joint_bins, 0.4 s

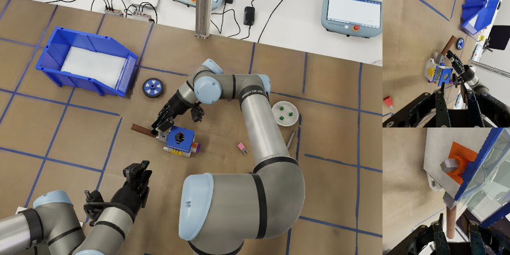R joints 103 -44 73 -74 -47 83, 499 69 90, -66 55 -51, -72 -26 64, 41. L joints -137 -86 -139 -2 122 -137, 333 28 247, 78 -7 -62, 61 26 75, 34. Camera 256 -122 972, 30 7 -95, 22 -98 0

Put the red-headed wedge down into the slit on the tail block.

126 129 124 133 127 126 123 128 128 128 128 128 128 99
